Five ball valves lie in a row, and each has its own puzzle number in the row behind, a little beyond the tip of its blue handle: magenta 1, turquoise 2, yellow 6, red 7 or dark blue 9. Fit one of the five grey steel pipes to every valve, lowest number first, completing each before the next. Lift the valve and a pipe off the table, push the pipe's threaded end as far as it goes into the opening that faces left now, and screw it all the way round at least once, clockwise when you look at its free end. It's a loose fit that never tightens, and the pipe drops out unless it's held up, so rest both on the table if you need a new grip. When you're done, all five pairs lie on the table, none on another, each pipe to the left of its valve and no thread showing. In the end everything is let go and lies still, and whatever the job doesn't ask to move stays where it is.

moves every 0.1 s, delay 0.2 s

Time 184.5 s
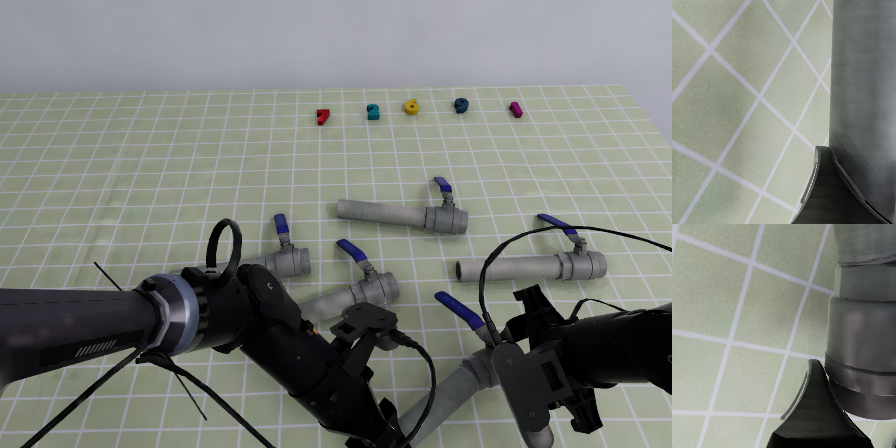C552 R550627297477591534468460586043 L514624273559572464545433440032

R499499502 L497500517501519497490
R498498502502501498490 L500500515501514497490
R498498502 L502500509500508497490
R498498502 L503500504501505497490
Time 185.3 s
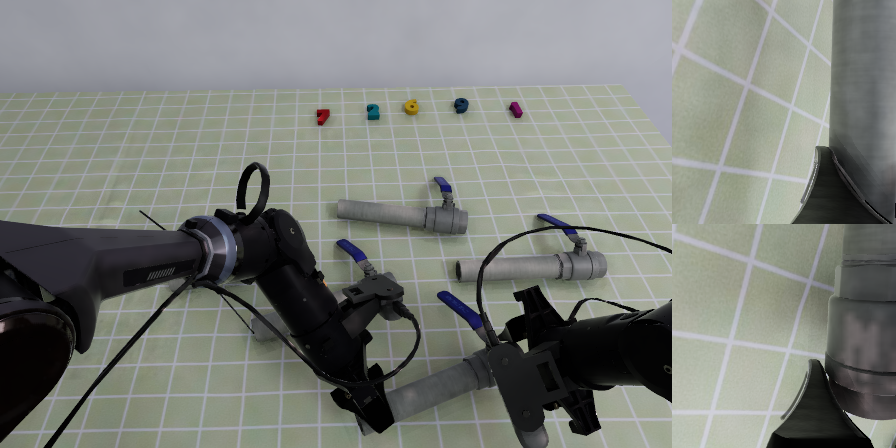C552 R550627297480591535469460586043 L511625280549571449528433432032

R499499502 L505499501
R499499501 L505499500
R499499501 L504499500
R499500501 L504501501503501499490
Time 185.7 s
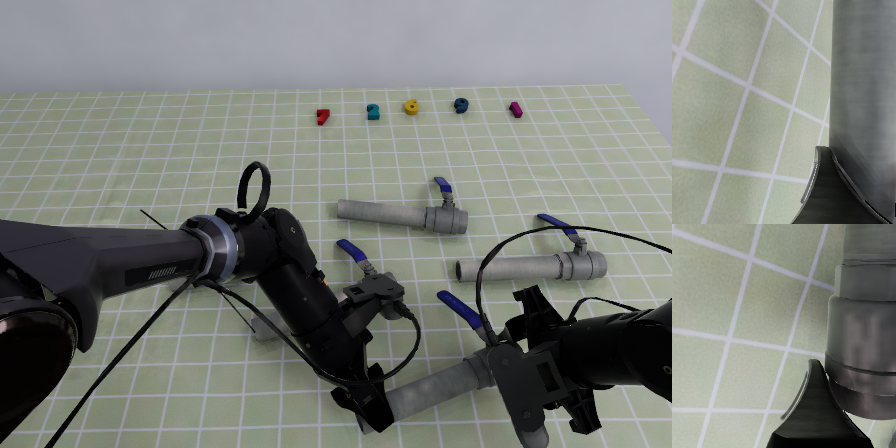C552 R550627297480591535468460586043 L511625280548571449527433431032

R499502501 L504502502504501499490
R499504501 L504505502510501501490
R499507501 L504508502515500503490
R499510501 L503512503521499505490
R499511501 L503513503525499507490
R498512500 L503514504529498508490
R498513500 L502514505532498509490
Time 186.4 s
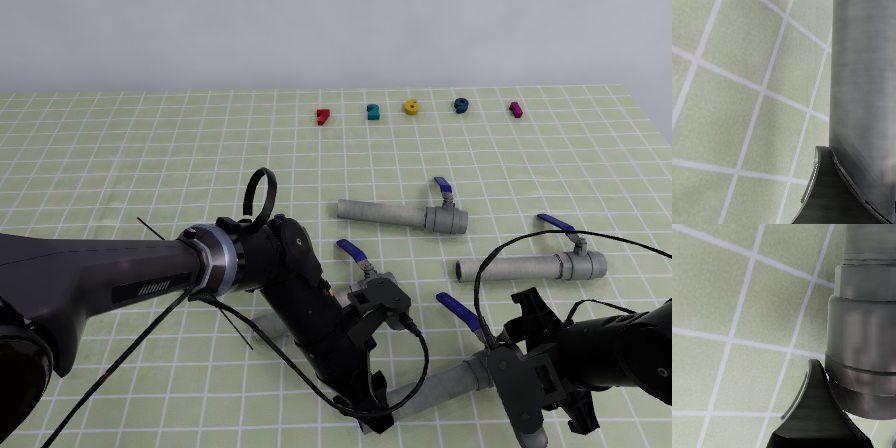C552 R550629297480591535467460585043 L511628281545580461529445422032

R498513500 L502513506534498509490
R498512501 L502512508536499510490
R499510501500501502490 L502510509536499509490
R499508502 L502508509536500509490
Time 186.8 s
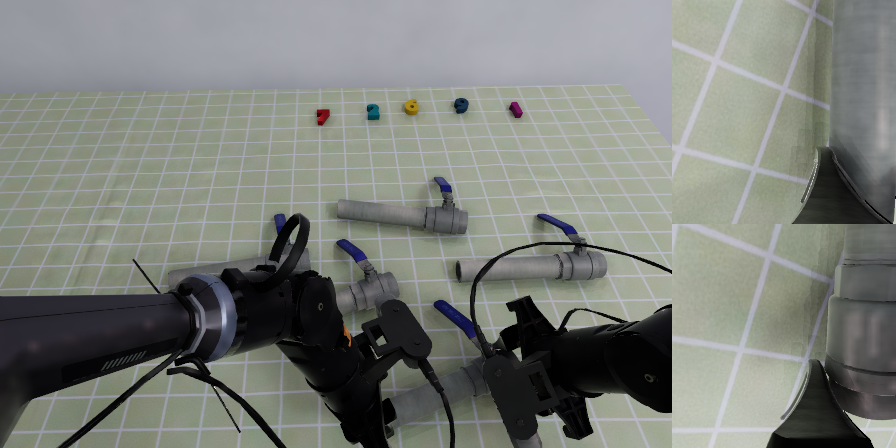C552 R550633296480592535466460585043 L511632280534593488534476409032

R500505502 L502505509534500507490
R501503502 L503504509532500506490
R502503500 L504503507527500504490
R503504498 L504502505522501503490
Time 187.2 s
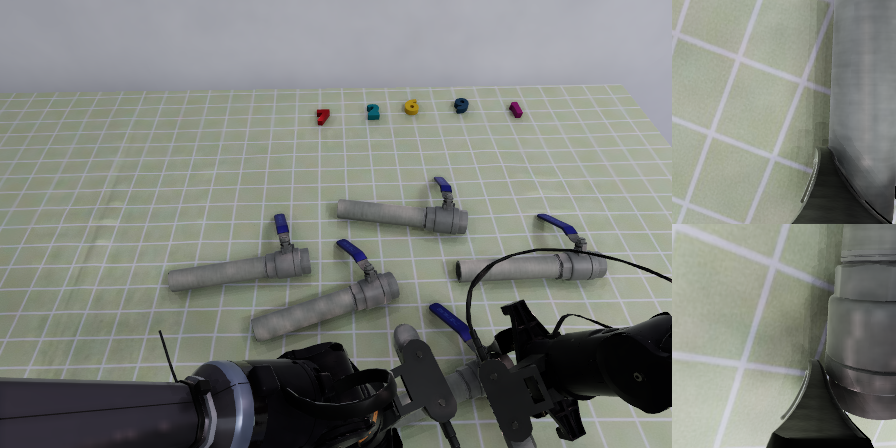C552 R549635297478591536467459585043 L510635281518594527535520408032

R504504497 L504502503515501501490
R504505496 L504502501510502500490
R504505496 L504500500501502499514
R504504496 L504498498494502498507
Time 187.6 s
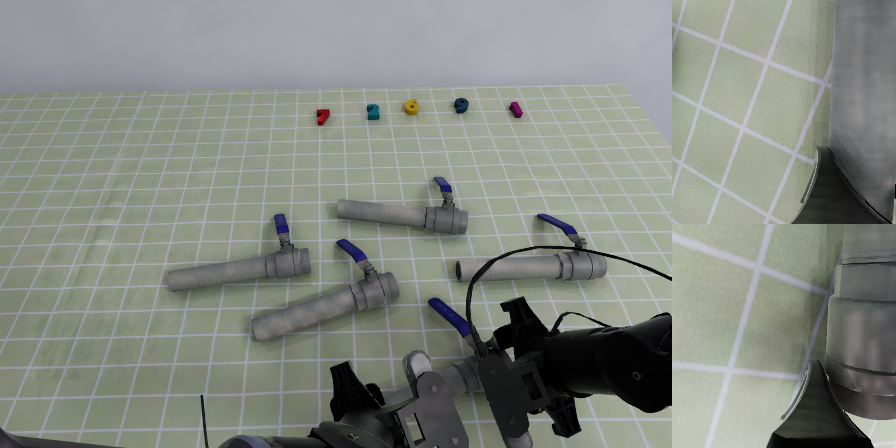C552 R548634298477590537468458585043 L509635282513588545534539414032

R503504496 L502496497482501497510
R503503497 L497497496472499496505
R502502497 L492499496463501495514
R502502497 L489500496458502494511
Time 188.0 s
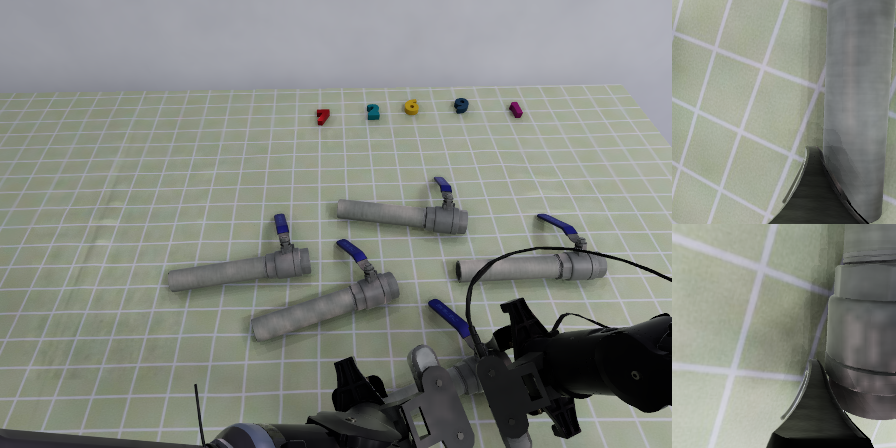C552 R548635298478590536468458585043 L510633281513594532534526409045

R502502497 L487503496455503493505
R501502497 L486506495453504492500
R501502497 L489509496458503491494
R501502497 L491510497463502490494
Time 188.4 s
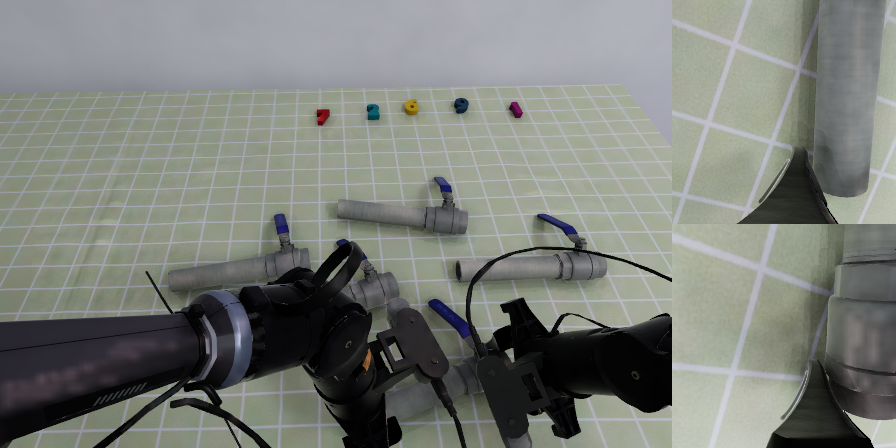C552 R548635298478590536468458585043 L508631281521597489532483407055

R501502497 L493510498473501493488
R501501497 L493510497481500496491
R500501497 L493510498490499500493
R500501498 L492510498495499503500
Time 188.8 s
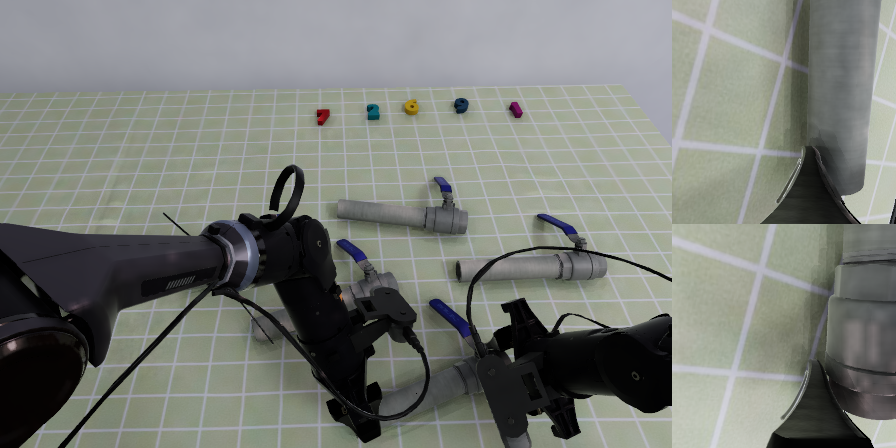C552 R549635298478590536469458586043 L507631280532582453524445420044

R501501498 L492510499497498504500
R501501498 L492510499498498505500
R500501498 L492510499498498505500
R500501498 L491510500498498505500
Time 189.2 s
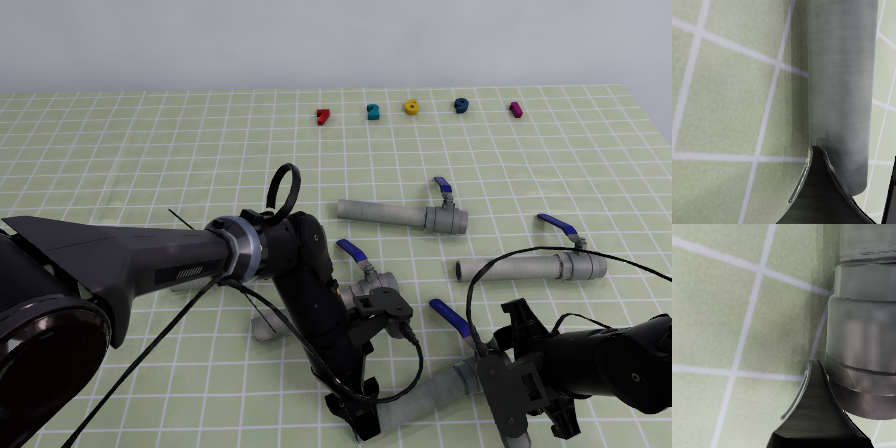C552 R549635298478590536469458585043 L508631280534579449522440423039

R501501498 L493509500503498506484
R501501498 L495506499509498507484
R501501498 L498503501521498510492
L501501502532498513500
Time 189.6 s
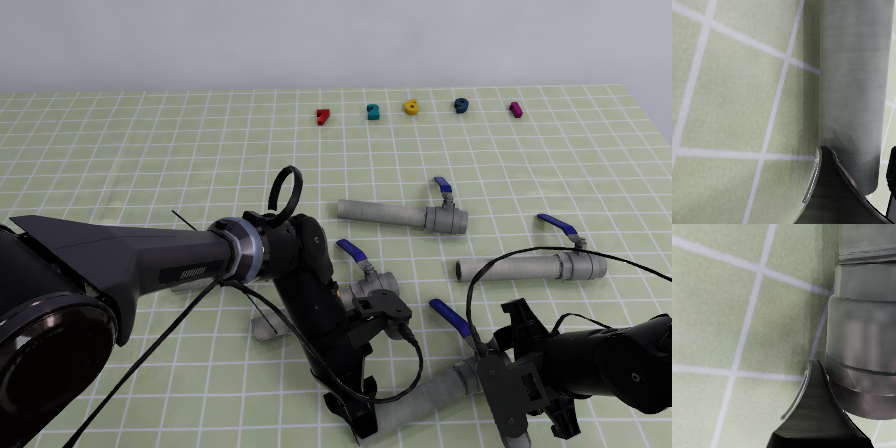C552 R549635298478590536469458585043 L507632280532580449525441423029

R500501499 L502501504543498516500
L503502505550498517500
R499501499 L502503506553498518500
L500504508552498517500
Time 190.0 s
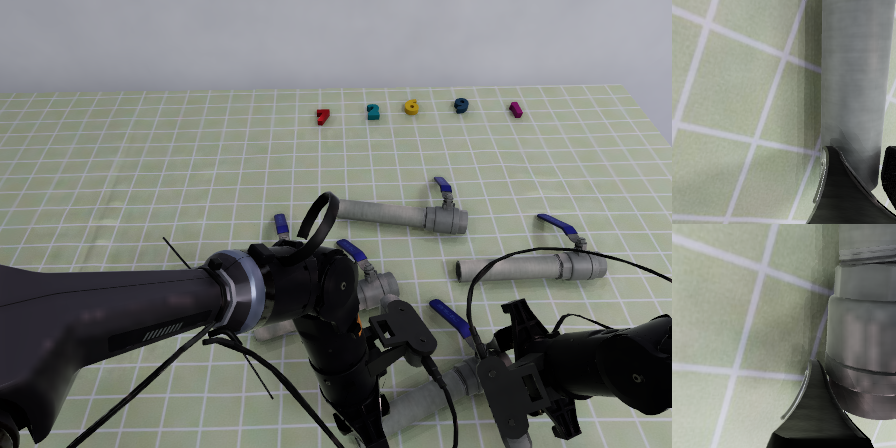C552 R549635298478590536469458585043 L508632279519596480533474409025

L500504509538498511500
L499504510535498509500
L497505508535498511500
L497505506530498510500
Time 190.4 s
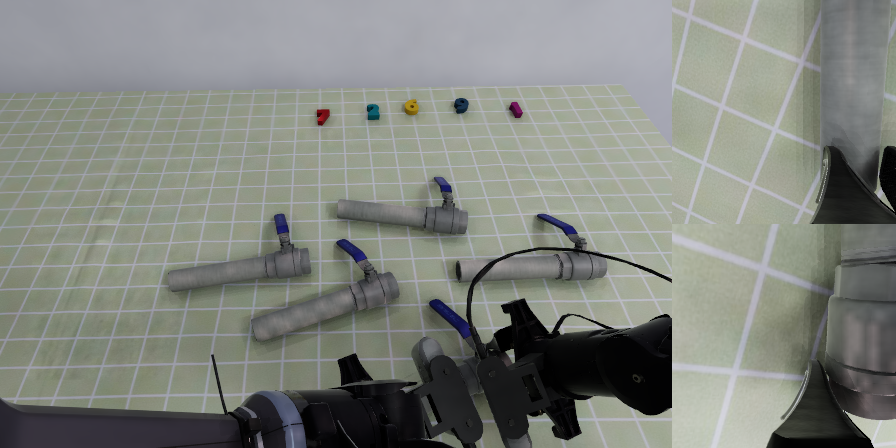C552 R549635298478590536469458585043 L509632279501595530534528410023

L497505506524499508500
L497504505509500504515
L497503503497500500515
L496502501482501494515
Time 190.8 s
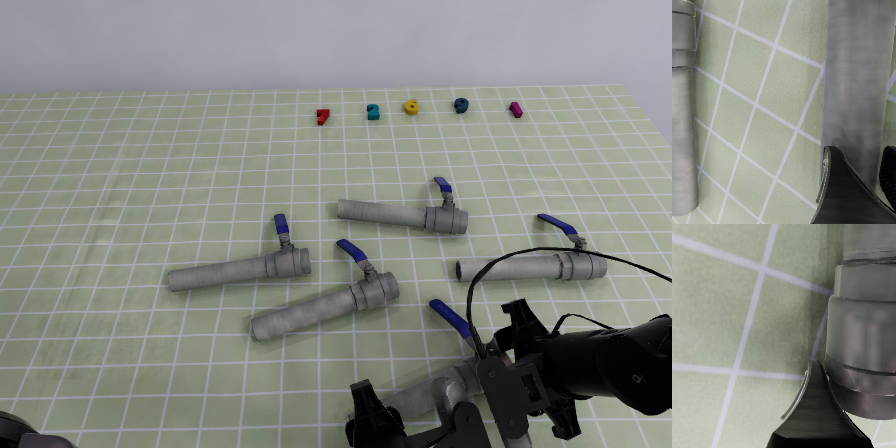C552 R549635298478590537469458585043 L509632280492582557530556423027

L498501499471503488509
L498500498460504483514
L497500497456504482511
L501499497467504484505
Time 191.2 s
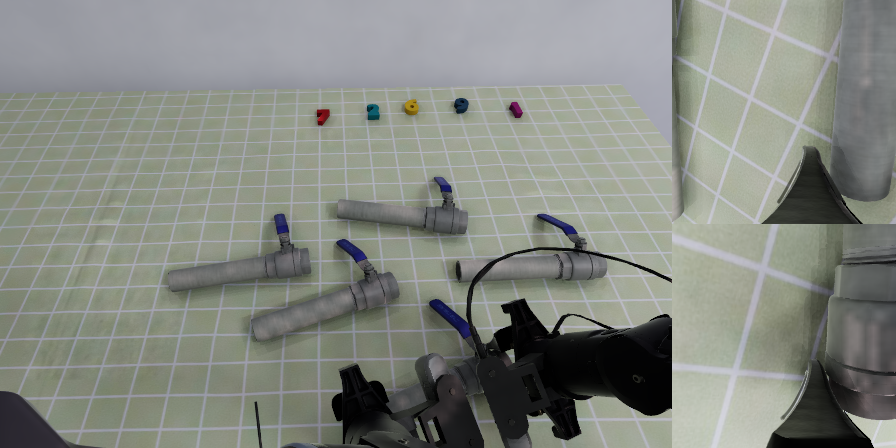C552 R549635298478590537469458585043 L507633281495592539534538414048

L504497498465504481500
L504496500461503479500
L504497501458503479495
L504499498458504481495
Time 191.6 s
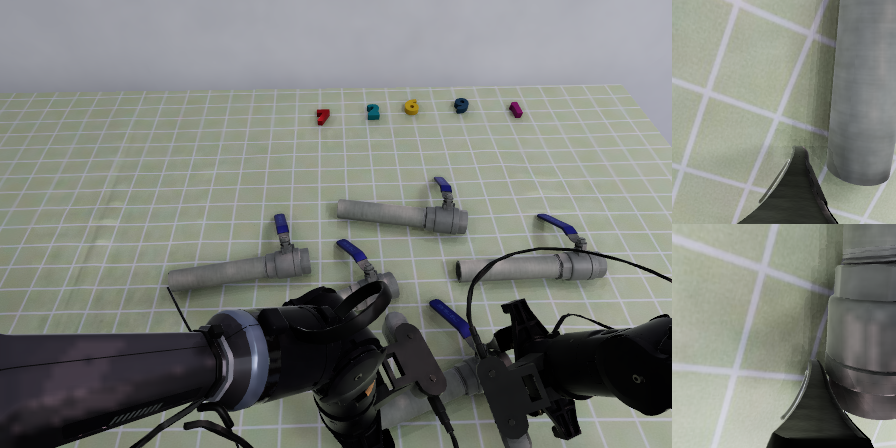C552 R549635298478590537469458585043 L505634280511599495535491407055

L504499497469503486488
L503499497478502490490
L502499498489501494495
L501499499495501497500
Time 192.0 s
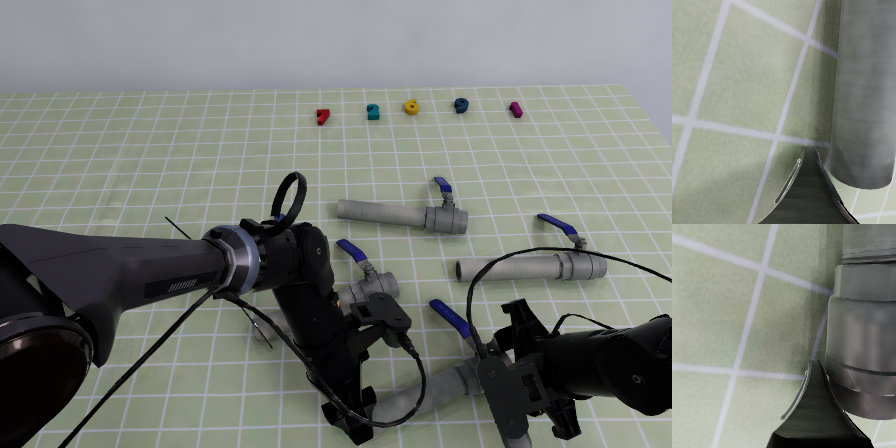C552 R549635298478590537469458585043 L505634280529584454528446421044

hold
hold
hold
hold
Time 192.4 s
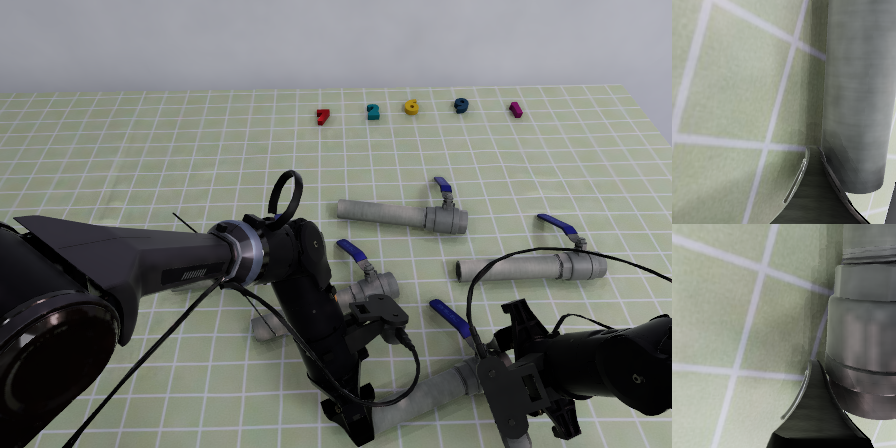C552 R549635297478590537469458585043 L506633279531579447525440424041

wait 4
L501500501505499502481
L502500501510499503481
L504499503522498508491
L506498504533498511492
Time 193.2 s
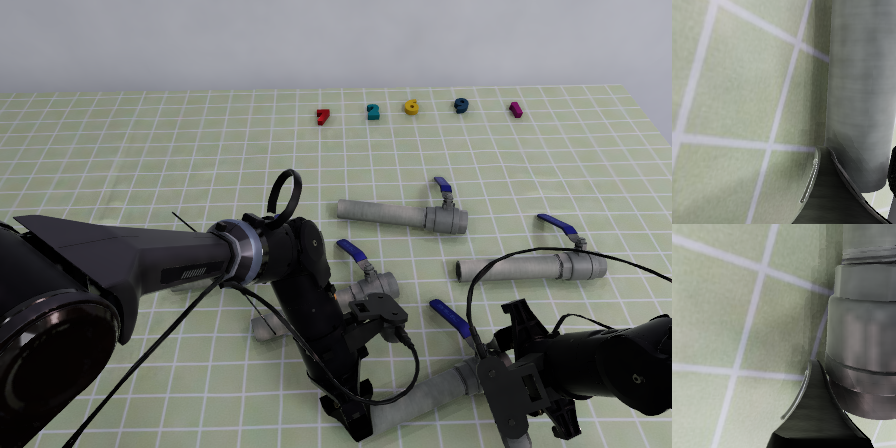C552 R549635297478590537469458585043 L506633280531580448526441424032

L506498505544497515492
L507497506550498516492
L506497506554499516490
L505498506552500515490
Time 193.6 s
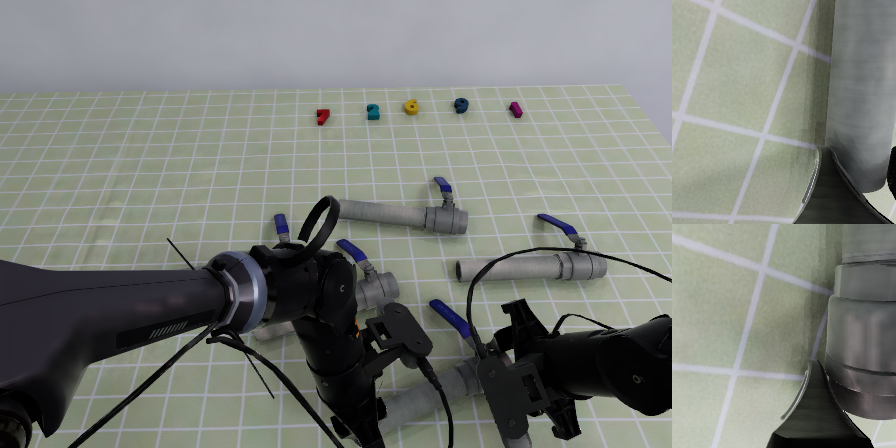C552 R549635297478590537469458585043 L506633279517596479535475410031

L506497506539501509490
L506498506536501507490
L506498504535501508490
L506498504531500507490
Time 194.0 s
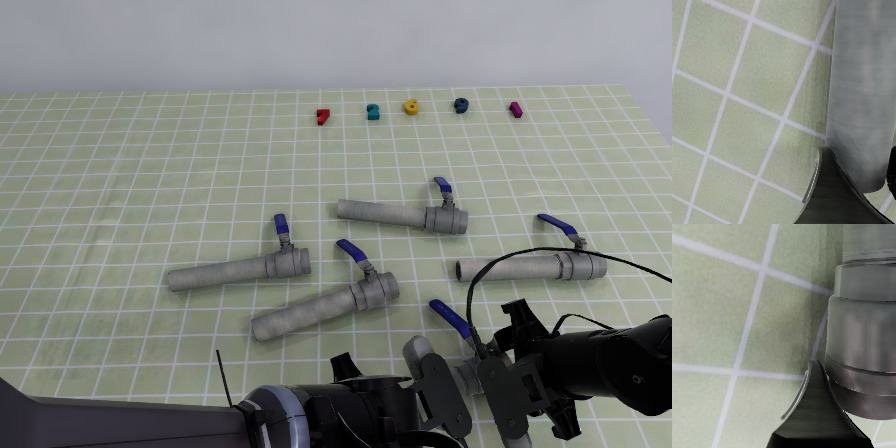C552 R549635297478590537469458585043 L506634280497595530534529411031

L506498504524501505490
L506498503509502500514
L507498502498502496508
L506498500483503490511
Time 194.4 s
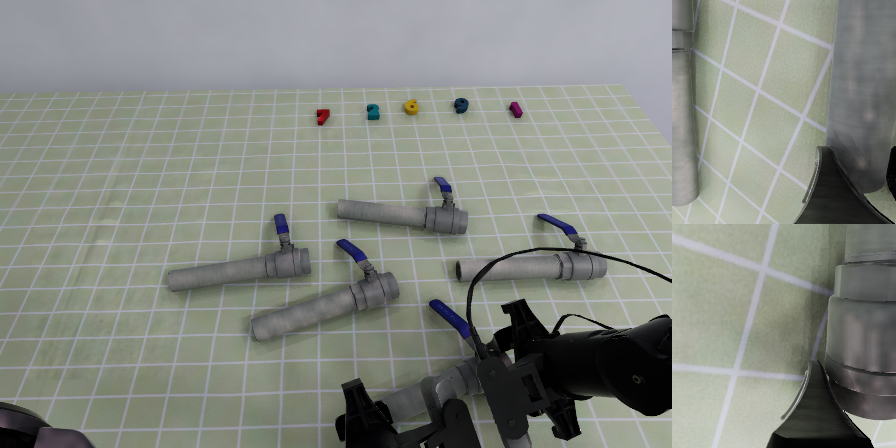C552 R549635297478590537469458585043 L506634280487582556530557423033

L505496499471503486506
L502497498460504481514
L499498496457504481511
L504497497468504483505
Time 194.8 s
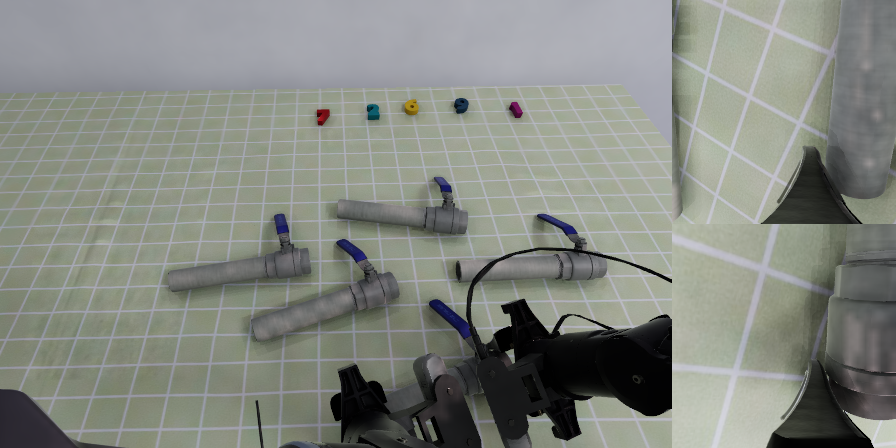C552 R549635297478590537469458585043 L506634281494592538533538414048

L506496498466504481500
L505495500461503479500
L504497500458503480494
L503499496458504481494
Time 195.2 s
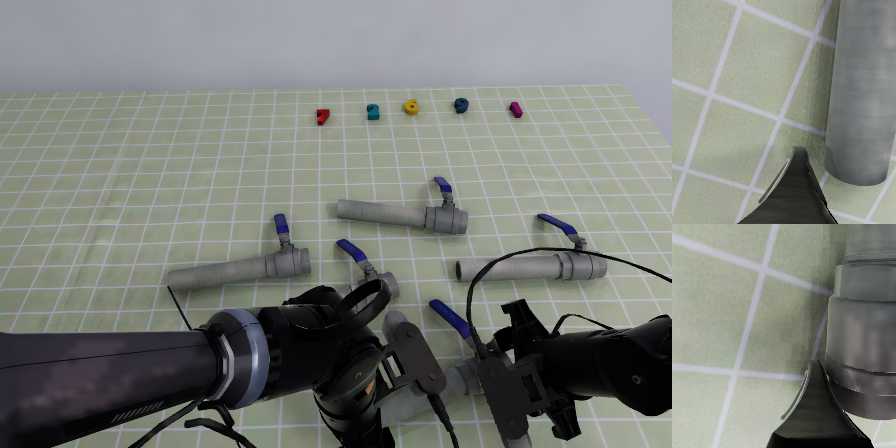C552 R549635297478590537469458585043 L505634281512599495536491407055

L504500495469503486488
L503500495478503490491
L502499496489502494493
L501499498495501497500
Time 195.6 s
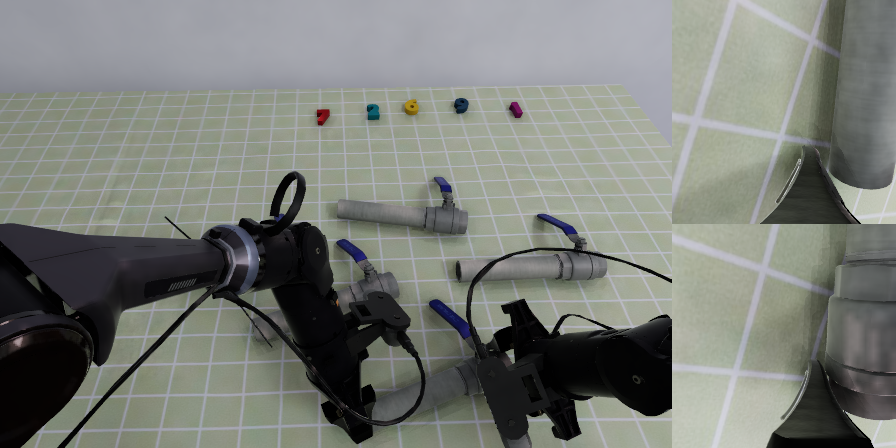C552 R549635297478590537469458585043 L505634281529584454529447421044

hold
hold
hold
hold
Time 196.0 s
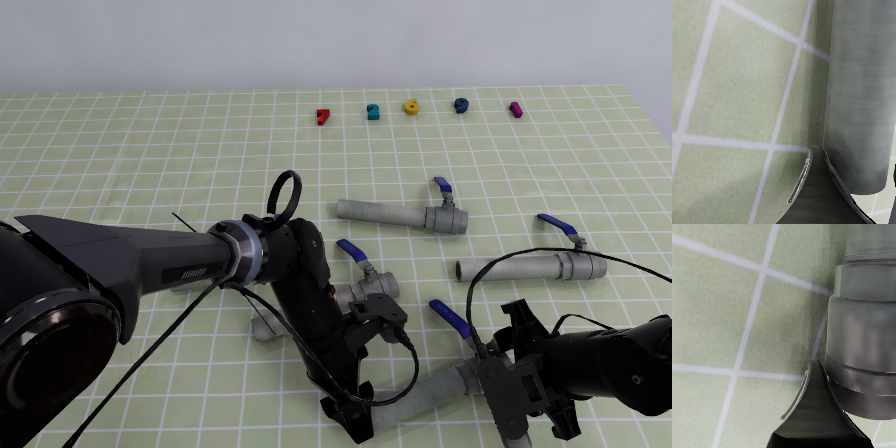C552 R549635297478590537469458585043 L506634280531579448525440424039

L501499500505500502484
L502498500509500504484
L504498502521498508492
L506497503532498511492
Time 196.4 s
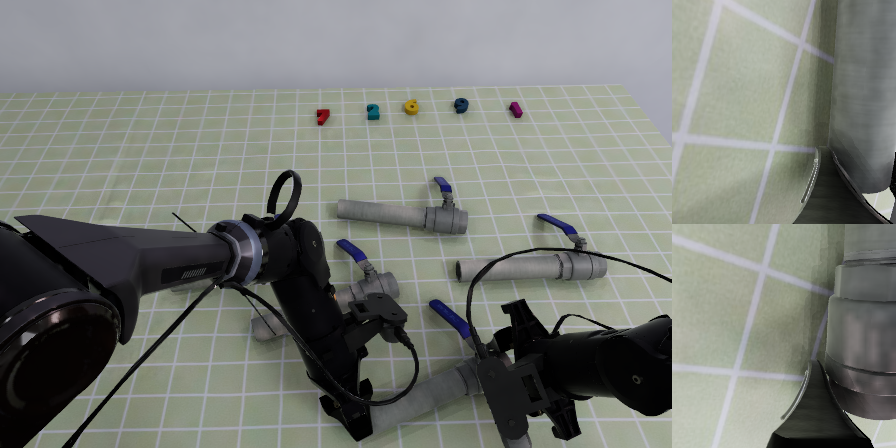C552 R549635297478590537469458585043 L506634280531580449526441423032

L507496504543497514492
L508496505551497515490
L508496506555498515490
L507496505552500515490
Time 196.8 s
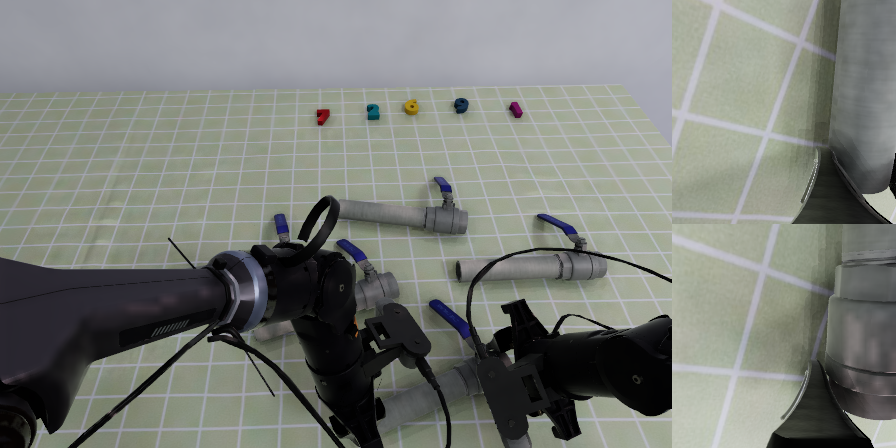C552 R549635297478590537469458585043 L506634279516596479535475410032

L507496506539501509490
L507496506536502507490
L507497504535501508490
L507497504531501507490
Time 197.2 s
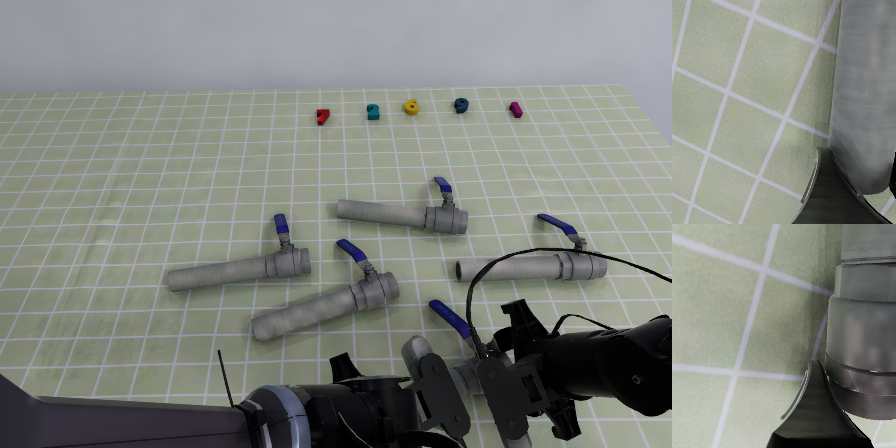C552 R549635297478590537469458585043 L506634280496595530534529411032

L508497504524501504490
L508497503509502499514
L509496501498503495507
L507496500483504490510
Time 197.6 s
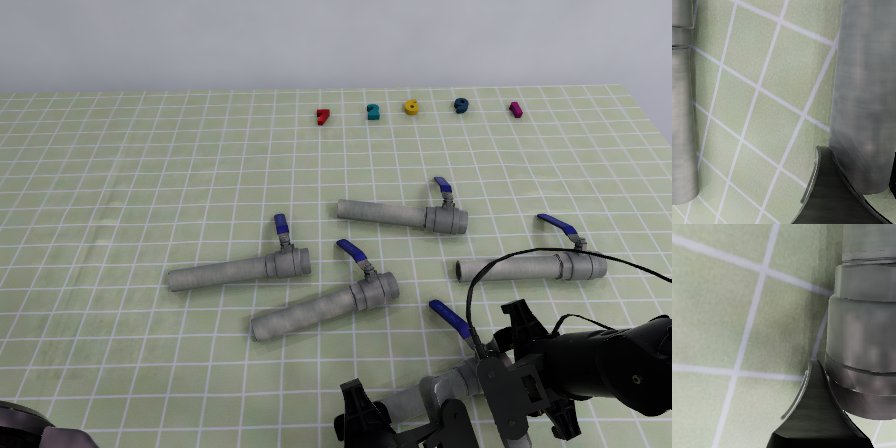C552 R549635297478590537469458585043 L506634280487582556530557424034

L505496499471503486506
L502497498460503481514
L500499497456504481511
L505497497468504483505
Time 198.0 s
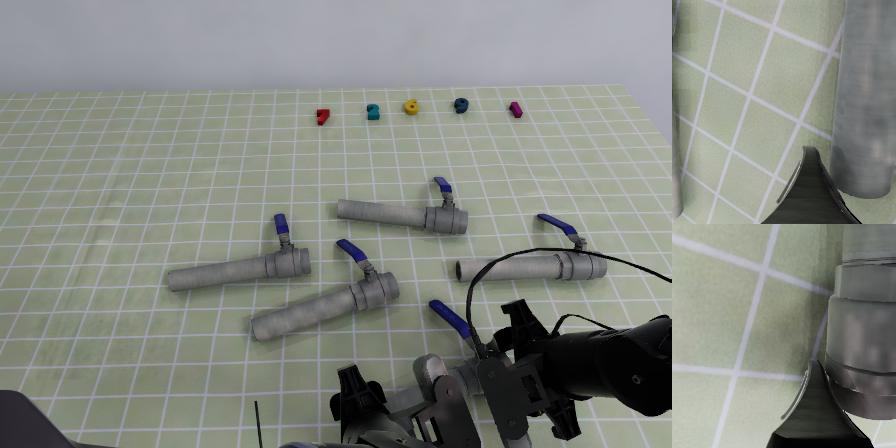C552 R549635297478590537469458585043 L506634281494592538533538414048

L506496498466504481500
L505495500461503479500
L504497500458503479494
L503499496459504481494
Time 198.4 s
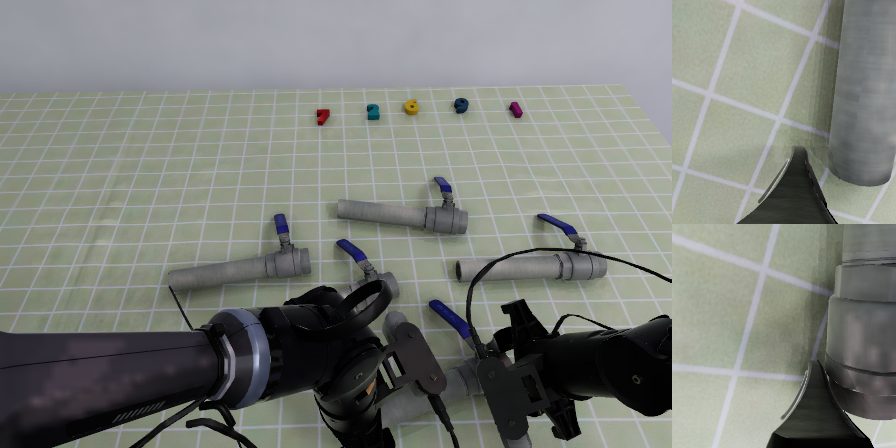C552 R549635297478590537469458585043 L505634280511599495536491407056

L504500495469503486488
L503500496478503490491
L502499497488502494495
L501499498495501497500
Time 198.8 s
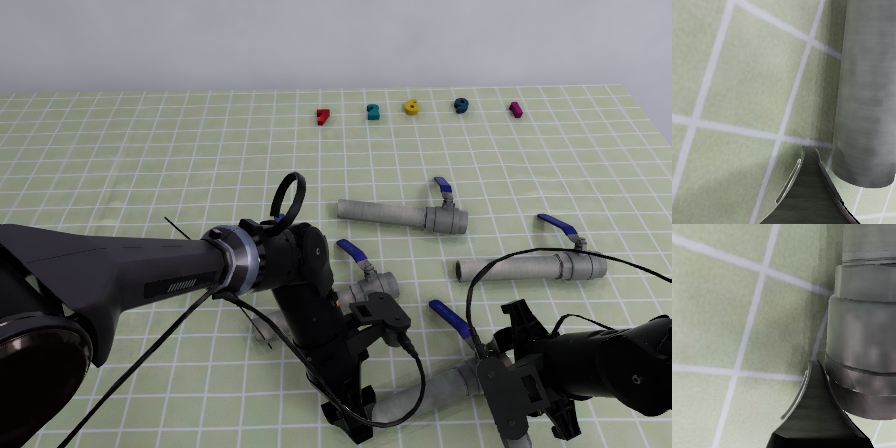C552 R549635297478590537469458585043 L505634281529584454528447420044

hold
hold
hold
hold
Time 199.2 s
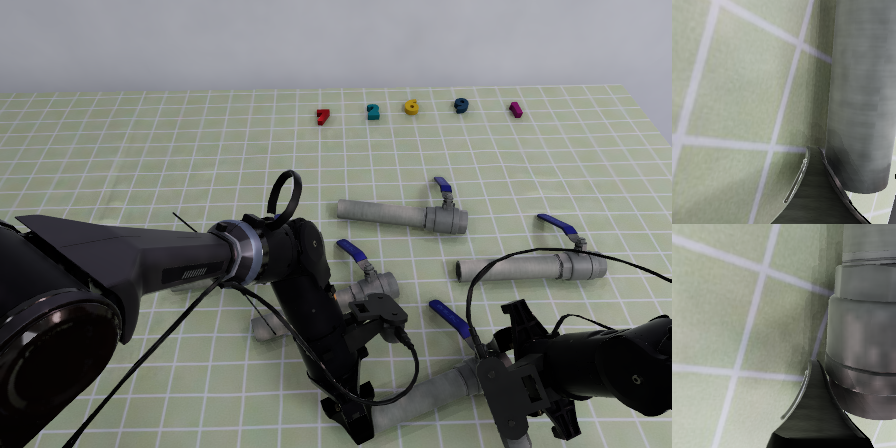C552 R549635297478590537469458585043 L506634280531579448525440424041

L501499500505500502482
L502498500509499504482
L504497502521498508491
L506497503532498511492
L507497503543497514492
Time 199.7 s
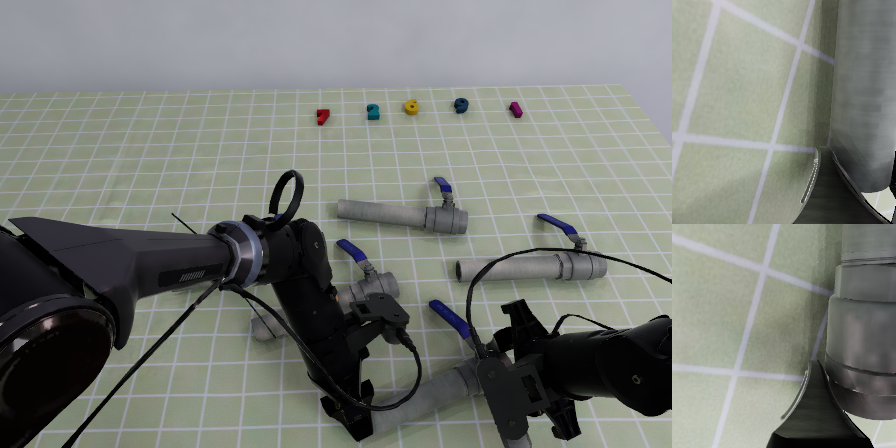C552 R549635297478590537469458585043 L506634280529583452527445421032

L508496505550497515490
L508496506554498516490
L507496506552499515490
L507496506539501509490
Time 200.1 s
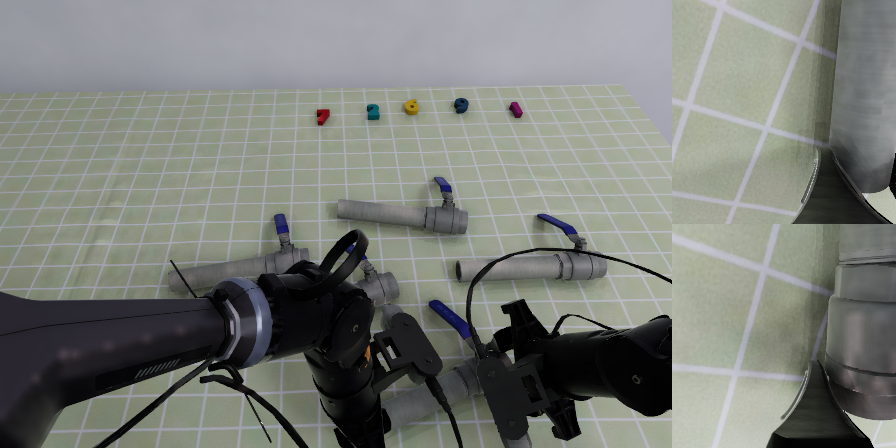C552 R549635297478590537469458585043 L506634279510599493536490407032

L507496506536501507490
L507496504536501508490
L508497504531501507490
L508497504524502504490
